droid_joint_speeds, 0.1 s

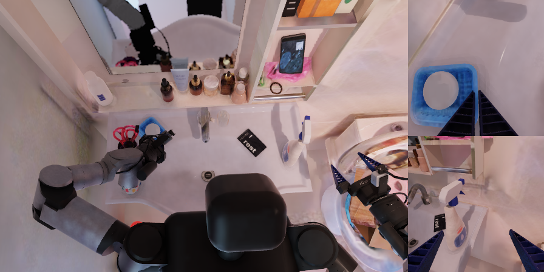R joints 74 -51 -50 -124 11 -41 -10, 243 -428 241, 91 33 -26, 34 -94 -1, 103. L joints 99 140 72 -121 17 31 36, 417 208 20, 56 -30 -77, -74 -59 -31, 7. Camera 13 59 1214, 33 -2 -94, -6 -100 0

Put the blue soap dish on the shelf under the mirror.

[-0.22, -0.34, 0.12, 0.34, 0.02, -0.32, -0.08, 0.23, -0.06, -0.11, 0.01, -0.13, 0.07, -0.01, -0.01, 1.00]
